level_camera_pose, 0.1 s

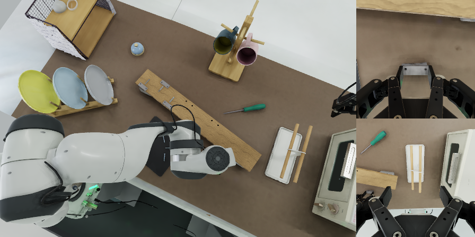R 490 598 148, 2 100 -7, 91 -5 -41, 88. L 116 951 44, 1 100 1, 83 0 -56, 45. Camera 979, 0 97 25, 100 0 0
R623650287502600493591495459088 L529738261501600501583500444045

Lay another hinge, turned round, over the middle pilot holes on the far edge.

L528731263500600500567500426005
